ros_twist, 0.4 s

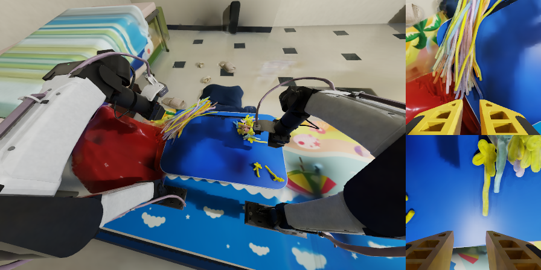R 298 -216 76, -6 3 -100, 99 -15 -7, 29. L 297 256 211, 38 -18 -91, -43 -90 0, 15. Camera 48 7 562, 43 15 -89, 17 -98 -8

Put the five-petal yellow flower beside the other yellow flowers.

right_twist: {linear: {x: 0.012, y: 0.005, z: -0.042}, angular: {x: 0.00, y: 0.00, z: 0.00}}
right_gripper: {position: 0.030}
left_twist: {linear: {x: 0.000, y: 0.000, z: 0.000}, angular: {x: 0.00, y: 0.00, z: 0.00}}
left_gripper: {position: 0.015}
